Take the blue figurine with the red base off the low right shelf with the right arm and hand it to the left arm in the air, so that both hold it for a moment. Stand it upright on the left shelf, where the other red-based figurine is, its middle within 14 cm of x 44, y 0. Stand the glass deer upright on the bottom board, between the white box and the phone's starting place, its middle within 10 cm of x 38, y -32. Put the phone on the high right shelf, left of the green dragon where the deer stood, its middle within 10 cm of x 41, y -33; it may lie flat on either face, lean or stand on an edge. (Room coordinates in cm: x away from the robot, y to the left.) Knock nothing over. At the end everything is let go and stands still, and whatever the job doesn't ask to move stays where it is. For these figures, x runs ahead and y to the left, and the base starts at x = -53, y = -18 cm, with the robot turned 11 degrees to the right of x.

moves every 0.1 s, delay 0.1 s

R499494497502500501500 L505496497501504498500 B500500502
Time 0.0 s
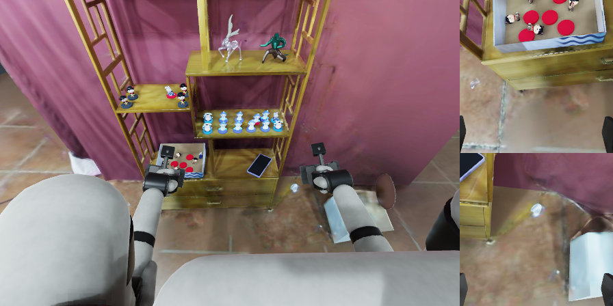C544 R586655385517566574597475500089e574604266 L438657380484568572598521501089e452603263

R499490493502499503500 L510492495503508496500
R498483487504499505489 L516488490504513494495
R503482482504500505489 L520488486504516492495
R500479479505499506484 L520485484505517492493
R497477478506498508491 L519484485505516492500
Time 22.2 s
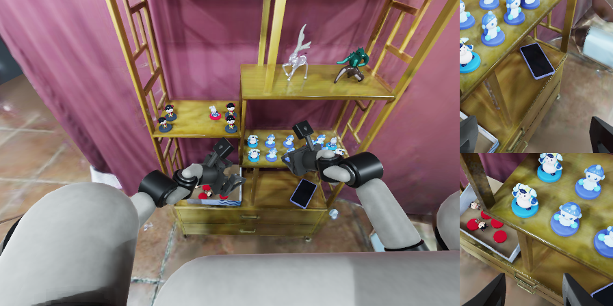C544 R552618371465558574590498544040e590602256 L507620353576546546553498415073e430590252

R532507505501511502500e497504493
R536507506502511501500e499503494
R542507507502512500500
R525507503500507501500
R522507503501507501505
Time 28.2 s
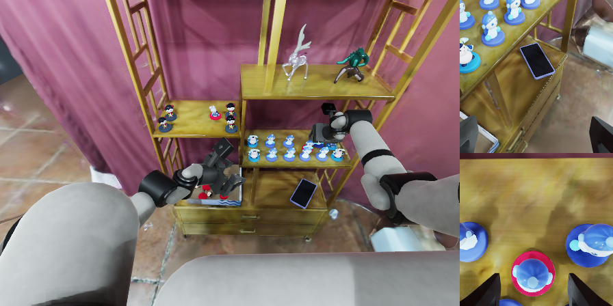C544 R587636412491577563600508505044e578575302 L507620353576546546553498415073e430590252

R495511506499502491500
R496505505500502495500
R496506504500501499505
R500507504501501499505
R501507502
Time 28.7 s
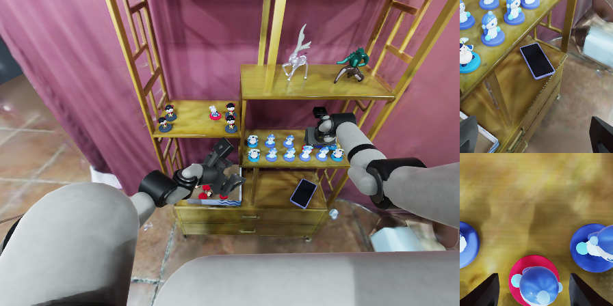C544 R586640414499579562600499503048e572570306 L507620353576546546553498415073e430590252

R499506503
R500505503e490492510
R497505503499500501500
R495508503
R499507502
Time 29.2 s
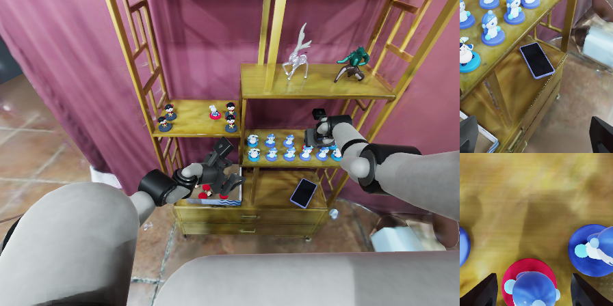C544 R586645417499578562600498503048e569569311 L508622356576546546552498415073e430593256

R502505500 L499503499
R502503498 L499500499
R501503498
R501503498
R501502498
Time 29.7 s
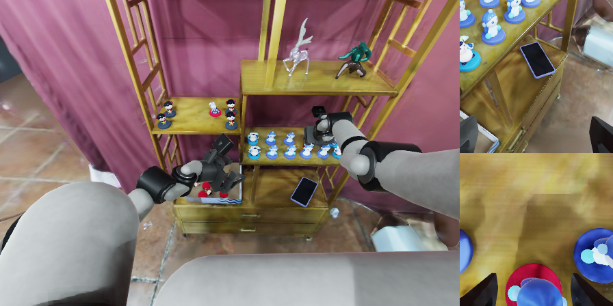C544 R585641416499578562600499503048e567566310 L506618354576546545552498415073e427591255

R501502499
R502501499
hold
hold
hold
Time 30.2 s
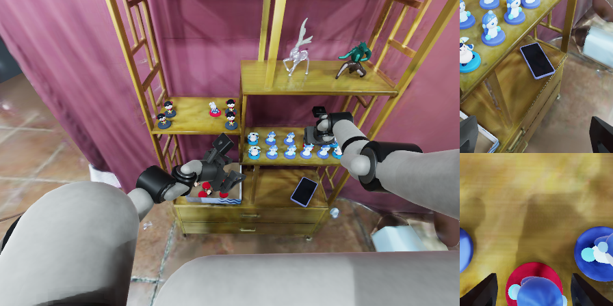C544 R585641416499578562600500502048e568566310 L506618354576546545552498415073e427591255

hold
hold
R502502498
R503503496
R504503496500500500472
